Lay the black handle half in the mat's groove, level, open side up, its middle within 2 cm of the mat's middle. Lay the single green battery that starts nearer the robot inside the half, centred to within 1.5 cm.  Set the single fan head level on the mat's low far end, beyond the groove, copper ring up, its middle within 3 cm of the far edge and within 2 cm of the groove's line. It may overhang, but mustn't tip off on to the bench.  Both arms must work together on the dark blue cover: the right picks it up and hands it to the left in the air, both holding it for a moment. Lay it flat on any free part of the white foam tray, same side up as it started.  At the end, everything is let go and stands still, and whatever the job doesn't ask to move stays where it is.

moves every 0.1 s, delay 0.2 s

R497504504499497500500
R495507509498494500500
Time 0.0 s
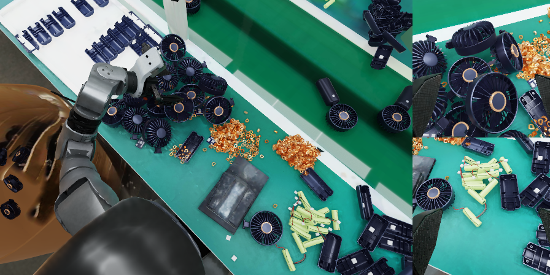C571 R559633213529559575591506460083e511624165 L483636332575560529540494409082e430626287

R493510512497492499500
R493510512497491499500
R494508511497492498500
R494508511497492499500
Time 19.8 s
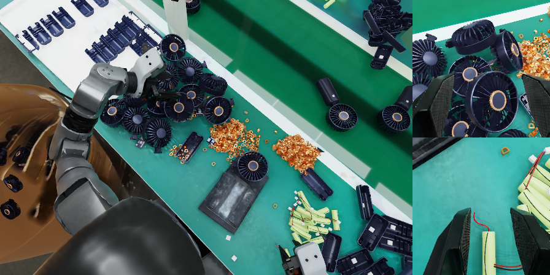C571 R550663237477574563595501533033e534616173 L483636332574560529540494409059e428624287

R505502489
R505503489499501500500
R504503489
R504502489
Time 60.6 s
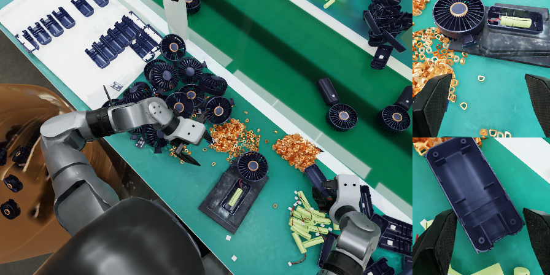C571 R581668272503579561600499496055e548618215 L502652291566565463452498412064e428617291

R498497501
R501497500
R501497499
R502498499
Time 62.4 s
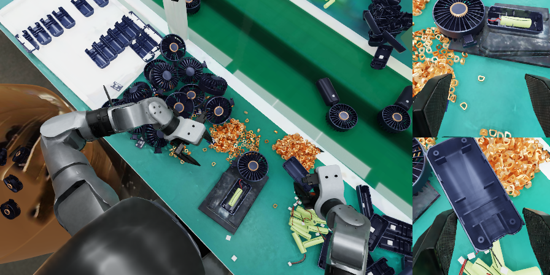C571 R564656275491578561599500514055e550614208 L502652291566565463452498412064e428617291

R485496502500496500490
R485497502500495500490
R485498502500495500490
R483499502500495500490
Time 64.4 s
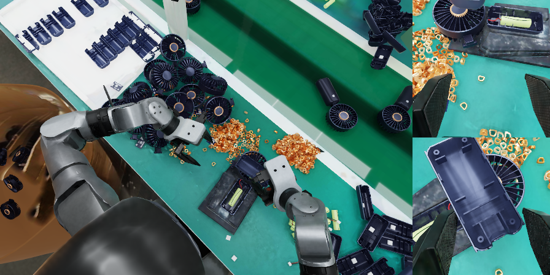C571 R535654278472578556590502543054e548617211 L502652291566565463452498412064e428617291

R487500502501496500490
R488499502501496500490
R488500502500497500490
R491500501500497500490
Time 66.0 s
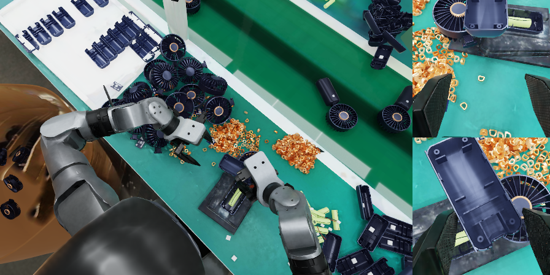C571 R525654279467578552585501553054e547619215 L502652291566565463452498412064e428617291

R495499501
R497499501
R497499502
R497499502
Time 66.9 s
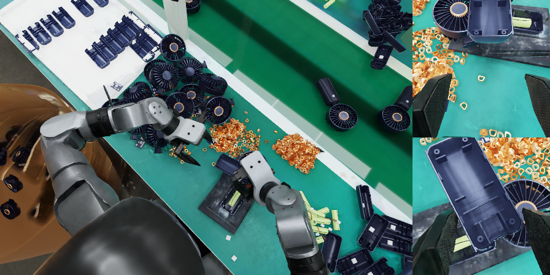C571 R524654280466578552584501554054e547619215 L502652291566565463452498412064e429617291

hold
L510500494
L518500489
L516501488
L512504489499499502500
L511503490
L513502489
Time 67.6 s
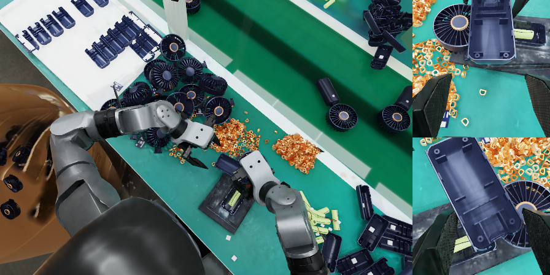C571 R523653280466578552584501554054e547619216 L507652288567565463452500412064e432619293

L510502491
L508502492
L507502493
L507501493
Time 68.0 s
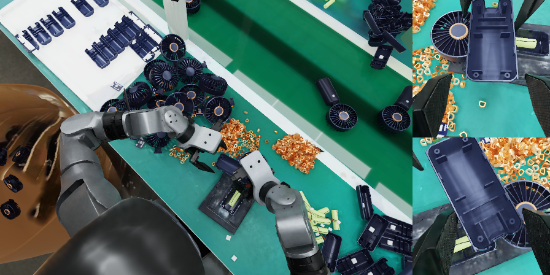C571 R523653280466578552584501554054e547619216 L511652286567565464453500412064e436621294

L507501493
L507501493
L505500494
L502500496
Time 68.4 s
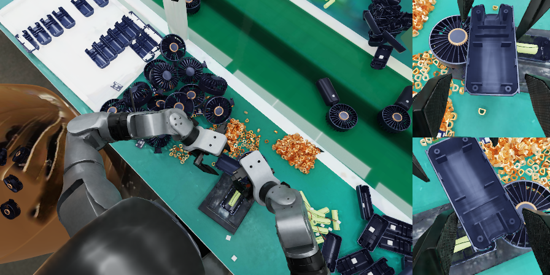C571 R523653280466578552584501554054e547619216 L513652284567565464453499412064e438622294

L501500497
L501500497499500500460
L501500497499500500460
L501500497499500499460
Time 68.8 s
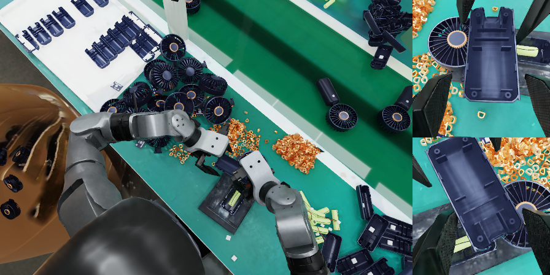C571 R523653280466578552584501554054e547619216 L514653284566566464453499412058e439622295

L501499497499501499460
L501499497499501499460
L501499498499501499460
L501499498
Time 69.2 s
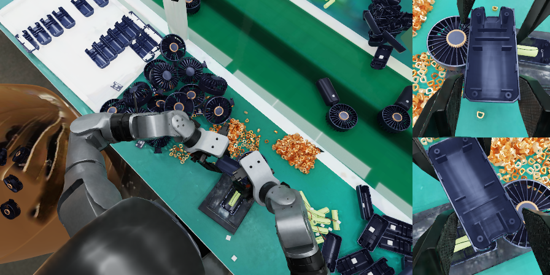C571 R523654279465578551584501554054e547619216 L514653284566566464454499411043e439622295

L501499499
L501499499
hold
hold
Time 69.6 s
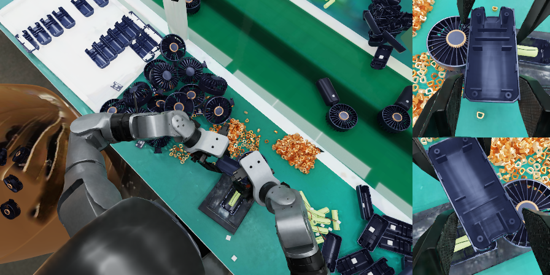C571 R523654279466579551584501554054e547619216 L514653284566566464454499411043e439622295

hold
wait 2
R500500500500499500517
R500500500501499500517
R499500500500499500514
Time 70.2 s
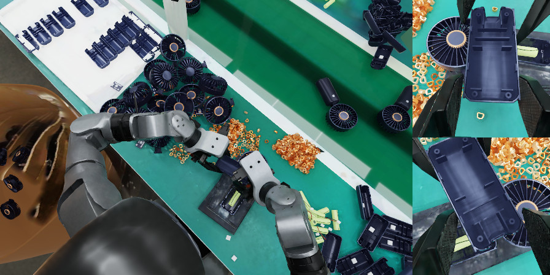C571 R523654279466579551584501554054e547619216 L514653284567565464454498411043e439623294

R501502498 L497503504501498502490
R501503497 L498502504502498502490
R501502498 L498501503
L499501502
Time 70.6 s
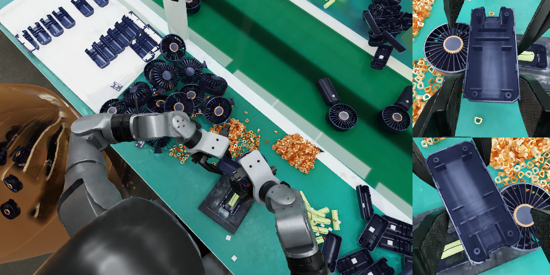C571 R523653280465578552583501555069e547619216 L515652282567564462452498412043e439623294

R506493492
R511485485
R513478480
R509476480
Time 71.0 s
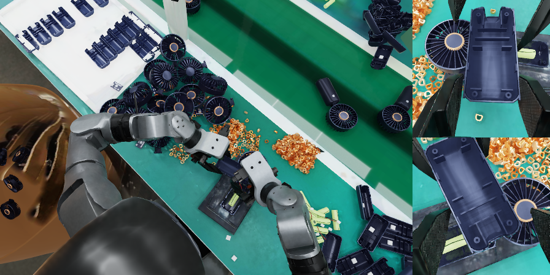C571 R525653278466579551584501554069e548618214 L514652283567565464453499412043e439623295

R505484487
R500493494
R498498499
hold
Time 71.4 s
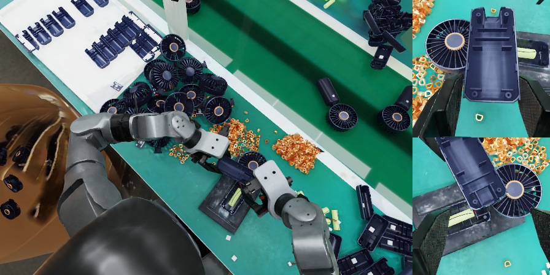C571 R529646273467579552584500554069e550613209 L514652283567565464453499412043e439623295

hold
hold
hold
hold
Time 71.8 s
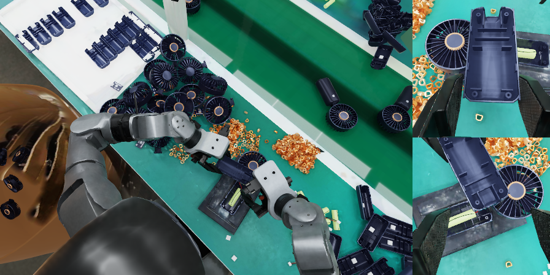C571 R529646272466579552584500555069e550613208 L514652283567565464453499412043e439623294

L492495513499495499490
L485490525499490497490
L481484533498486495490
L491484522499491495490
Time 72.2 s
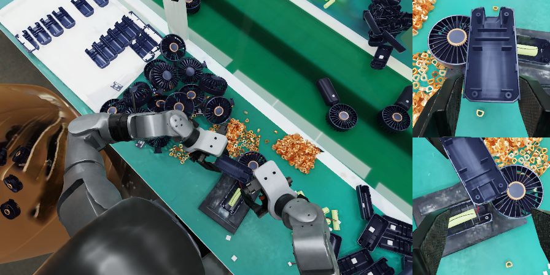C571 R529646272466578552584500555069e550613208 L512653285568565466457498410043e437622294

L491483524500490495490
L487484528499488495490
L482484534499485495490
L483482535500483494490
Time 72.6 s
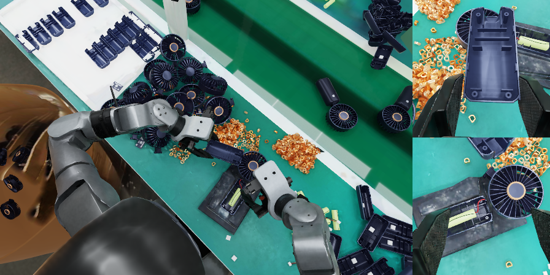C571 R529646272466578552584500555069e550613208 L507649294574563475469498405043e430618292

L482482536501482494490
L486485530501485495490
L485485531501483495490
L482488534501480496490
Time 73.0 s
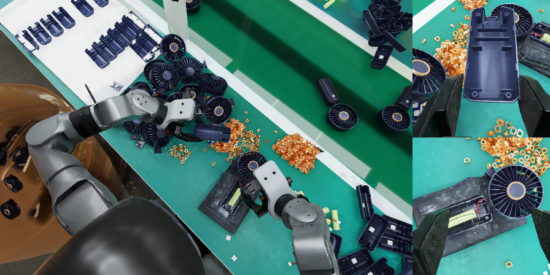C571 R529646272466578552584500555069e550613208 L499646305579560489488497401043e423615288

L478490536501476496490
L478491536501476496490
L477493534501476497490
L477494532501476498490
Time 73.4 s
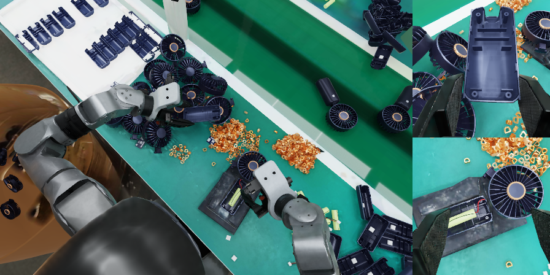C571 R529646272466578552584500555069e550613208 L493643316581557509512499401043e419615284

L475496531501475499490
L475497530500475499490
L474498528500476499490
L472499527499476499490
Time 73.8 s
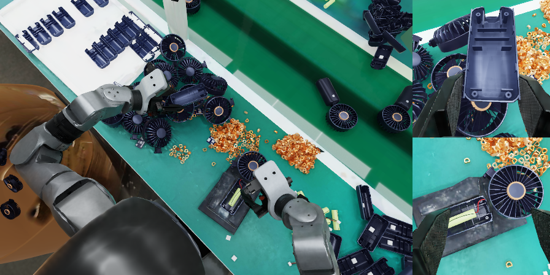C571 R529646272466578552584500555069e550613208 L484642326576556533540500408043e417617280

L469501526499476500490
L467501525499476500490
L466502523499475500490
L465502522498475500490
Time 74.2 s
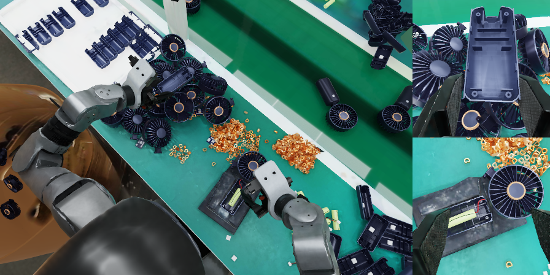C571 R529646272466578552584500555069e550613208 L475641336564555553564499423043e417619278

L464503521498476501490e498501497
L462503520498476501490e498500498
L461504518498476501490
L462502518498475500490
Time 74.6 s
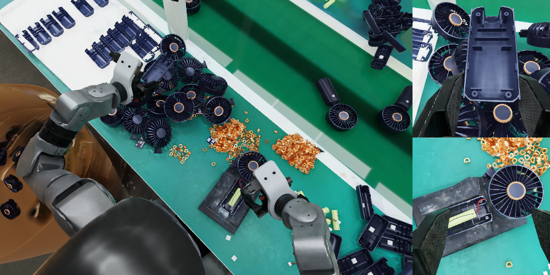C571 R529646272466578552584500555069e550613208 L464642343546557569583500445043e417622277

L460505516498476500490
L460506515497476500490
L459508513497476501490
L460509512497476501490
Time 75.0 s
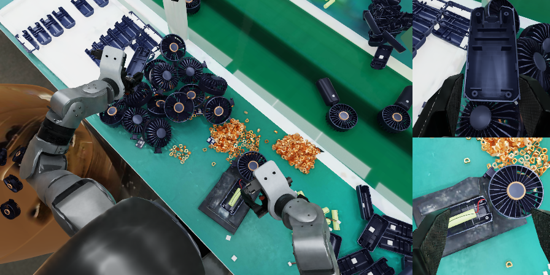C571 R529646272466578552584500555069e550613208 L451643349524558578596499471043e418623277

L458514509497476501490
L458516507497476500490
L458518505497475500490
L458520503497475501490
